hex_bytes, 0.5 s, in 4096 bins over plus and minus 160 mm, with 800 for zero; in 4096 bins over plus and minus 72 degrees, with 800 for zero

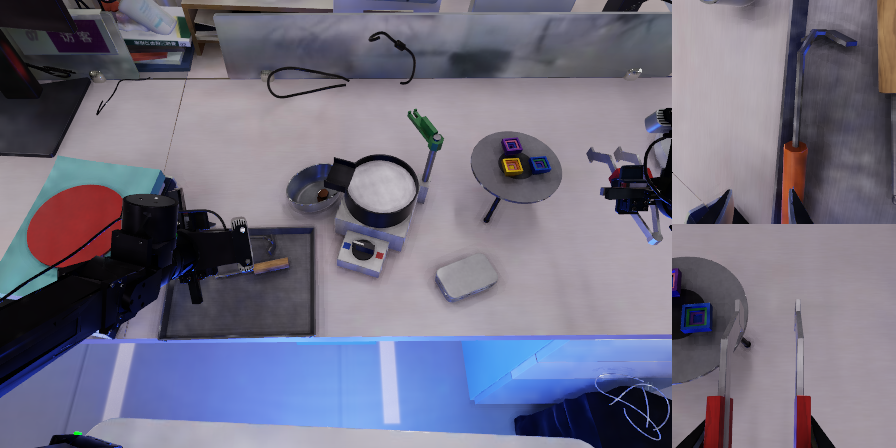R 407 513 368, 0 73 68, 100 -1 1, 44. L -197 643 360, 21 71 67, 12 66 -74, 27. Camera 722, 0 86 51, 100 0 0

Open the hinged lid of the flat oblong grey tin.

800800800800800800870D7A9488697698897458AD
